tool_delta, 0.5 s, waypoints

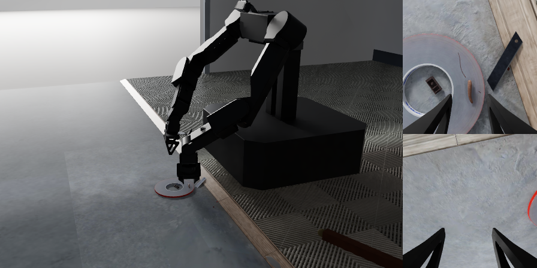R -154 788 1926, -13 99 -3, 17 0 -98, 61. L -55 844 1700, -2 89 46, 100 -1 5, 44. Camera 883, 0 34 94, 100 0 0

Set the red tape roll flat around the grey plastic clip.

R500500500500500500499 L498499512501500498499
